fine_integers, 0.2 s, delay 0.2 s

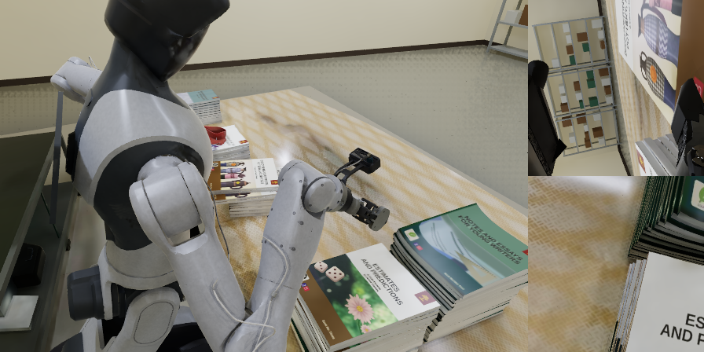R 454 -241 317, 81 11 -57, 16 -99 3, 121. L 224 389 187, 82 -52 -23, -20 13 -97, 67. Camera -58 -752 853, 35 76 -54, 91 -42 0
45447,-24086,31654,-27355,-2513,-14287,12060,22355,38917,18690,-10035,18277,-14374,6665

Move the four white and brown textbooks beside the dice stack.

45447,-24086,31654,-27355,-2513,-14287,12060,20369,39645,14135,-9818,17797,-14738,6610
